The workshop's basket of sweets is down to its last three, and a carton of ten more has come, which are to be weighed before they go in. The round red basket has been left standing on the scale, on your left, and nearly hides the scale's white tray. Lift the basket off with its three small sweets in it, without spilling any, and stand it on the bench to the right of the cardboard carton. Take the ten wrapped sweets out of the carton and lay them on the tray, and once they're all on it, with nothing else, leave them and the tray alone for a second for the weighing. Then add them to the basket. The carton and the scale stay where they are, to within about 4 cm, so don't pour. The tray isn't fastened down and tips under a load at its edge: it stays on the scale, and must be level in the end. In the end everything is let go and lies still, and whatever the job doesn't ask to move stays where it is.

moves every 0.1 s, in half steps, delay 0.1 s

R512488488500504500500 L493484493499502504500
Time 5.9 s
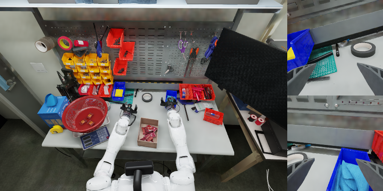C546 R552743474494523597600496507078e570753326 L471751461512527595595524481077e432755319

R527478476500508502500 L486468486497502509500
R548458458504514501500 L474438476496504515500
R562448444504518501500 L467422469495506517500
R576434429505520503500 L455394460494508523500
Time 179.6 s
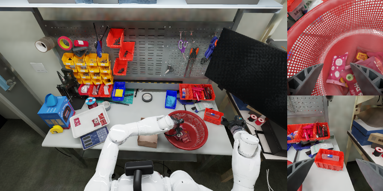C546 R651711395523547585597500474078e613717266 L573755406552574541535525410051e458687350

L409402486496480501500
L385424490496472501500
L371450494496466501500
L360480496494462501500e406462480
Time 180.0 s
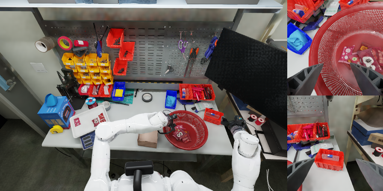C546 R651711395523547585597500474078e613717266 L551740404542576549553522418051e442679349

L356490500494460499500e409458472
L349496505494458501500
L351498505494458501500
L355498505494458501500
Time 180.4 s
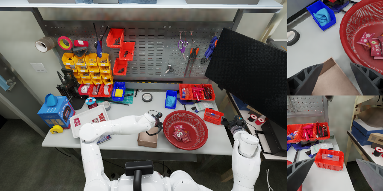C546 R651711395523547585597500474078e613717266 L522739405527579555576518437051e424674343

L355500503494458499500
L353498503493458497500
L351500503493458497500
L353498505493458497500
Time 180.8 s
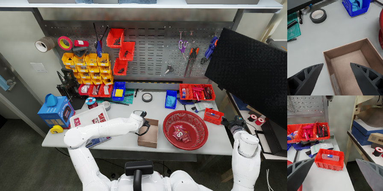C546 R651711395523547585597500474078e613717266 L492738405511581557592514462051e409673334

L353500503493458497500e431518450
L353498503495456495500e435522447
L357500502495456493500
L357500502495458493500
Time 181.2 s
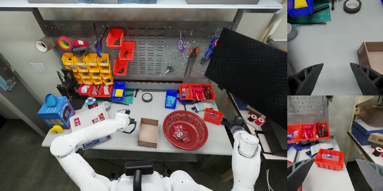C546 R651711395523547585597500474078e613717266 L462738406497583555599510491051e396675324

L353500503497458494500
L351500503497456494500
L353500503497456492500
L355500503497456492500
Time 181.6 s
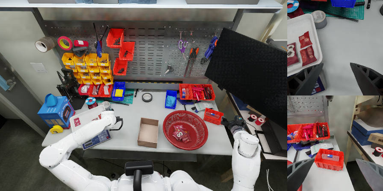C546 R651711395523547585597500474078e613717266 L433737407485585551598505521051e387678314

L357500502497456492500
L379500501499462492500
L397500502499468494500
L427502501499478496500
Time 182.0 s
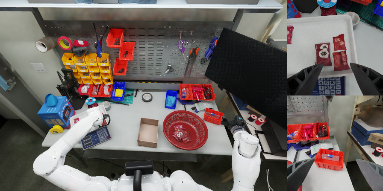C546 R651711395523547585597500474078e613717266 L408737407476586544589501546051e383681307

L447502500499484496500
L471502498500492498500e499490492
L488504500e501490496
hold
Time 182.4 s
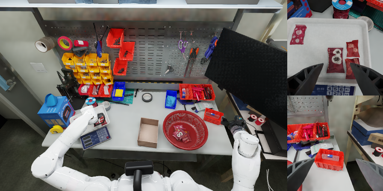C546 R651711395523547585597500474078e613717266 L402737407474587543585500552051e383681305

hold
hold
L497514507
L492526513
L488550516
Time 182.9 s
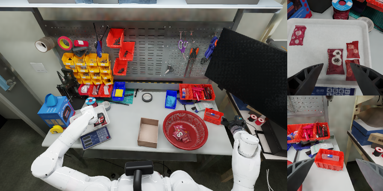C546 R651711395523547585597500474078e613717266 L401739409474586543586500552051e383681306

L487564518
L489568510
L494564501
L500550498
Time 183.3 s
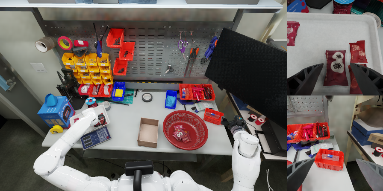C546 R651711395523547585597500474078e613717266 L399750412474586543585500552051e383683307

L501538496
L501520496
L499508496
L500504498
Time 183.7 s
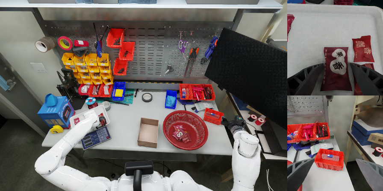C546 R651711395523547585597500474078e613717266 L399754412474587543585500552051e383684308

L500504498
L500504498
L500504498
L500504498
L500504498
L500502498498500500460
L500502498498500500460
L500502498500498500460
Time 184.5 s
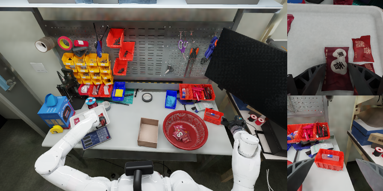C546 R651711395523547585597500474078e613717266 L399754412474587543586500552040e383684308

L499502496500498500461
L499502496500500500461
hold
hold
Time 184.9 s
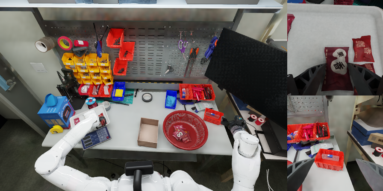C546 R651711395523547585597500474078e613717266 L399754412474586543585500552040e383684307

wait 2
L502480498502500502490
L503460495
L524426496510504502490
L540404498515510504490
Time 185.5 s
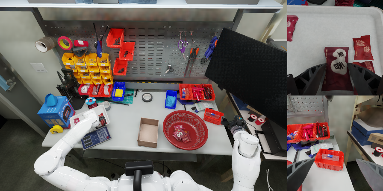C546 R651711395523547585597500474078e613717266 L400748410473586544586501552040e383683306

L584414495517522503490
L614432494515530504490
L639466492510538502490
L649484495510540502490
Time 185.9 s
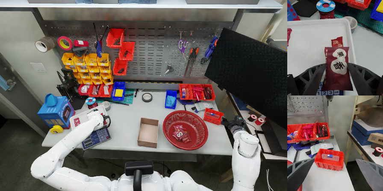C546 R651711395523547585597500474078e613717266 L420737408481581555594499534040e383681306

L653496494509542503490
L655498494506542501490
L653498492508542501490
L653498492508542501490
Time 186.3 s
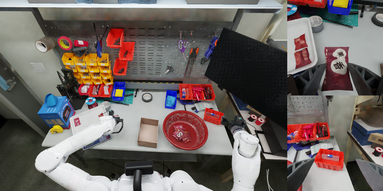C546 R651711395523547585597500474078e613717266 L450737407497578563600499506040e387678313

L652500490506542499490
L653498492508542499490e540506561
L652500490508542499490e544512562
L656502488506542497490
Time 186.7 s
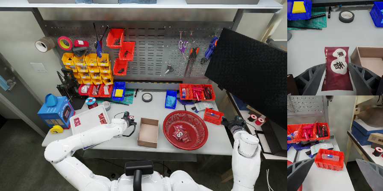C546 R651711395523547585597500474078e613717266 L480737405516575564597500476040e395677324

L652500490506540497490
L650498491506540497490
L652500490506542497490
L650500491507540495490e570528558
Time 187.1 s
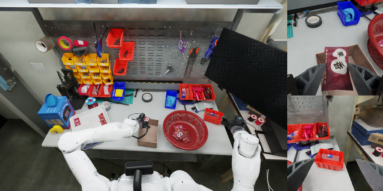C546 R651711395523547585597500474078e613717266 L511738403535572559586500449040e407679336

L650500491505540495490e573534555
L654502486503540493490
L652498490505540493490
L650500491505540495490
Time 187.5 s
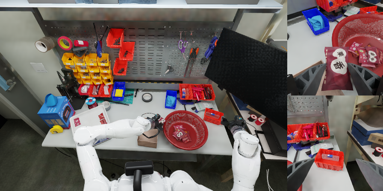C546 R651711395523547585597500474078e613717266 L541739401554569549567500426040e423683345

L648502491503538495490
L648506491503538493490e605532526
L637524497501534494490e606540518
L631538498499530494490
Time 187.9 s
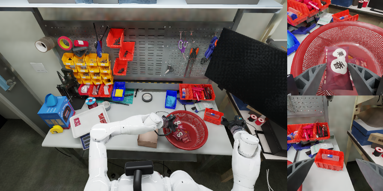C546 R651711395523547585597500474078e613717266 L570742399568566533544500410040e442688350

L602564504501518496490
L578586510502510498490
L552596510
L540590510
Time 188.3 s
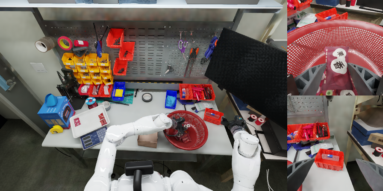C546 R651711395523547585597500474078e613717266 L586757400572565527535500406040e459696351

L523568506e533550491
L512550502e517542493
L506522499
L502510498
